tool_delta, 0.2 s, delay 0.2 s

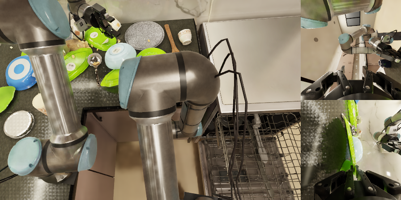R -103 732 503, -28 24 93, -7 -97 23, 10. L -175 513 576, 71 -18 -68, 13 98 -12, 62. Camera 794, -6 89 45, 100 7 0

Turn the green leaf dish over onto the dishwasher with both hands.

R500536442473500500490 L500500500500500500499
